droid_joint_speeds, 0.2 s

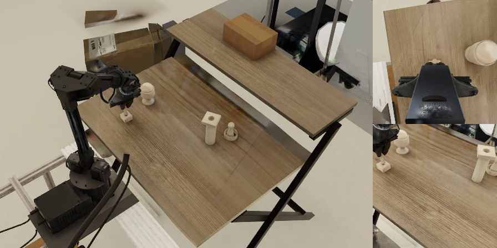R joints 27 -3 41 29 42 -76, 220 168 65, 5 37 -93, 99 -13 0, 8. Camera -228 -669 993, 43 52 -74, 77 -64 0

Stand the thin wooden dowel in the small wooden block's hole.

[0.02, 0.07, -0.06, 0.01, -0.03, 0.01, 1.00]
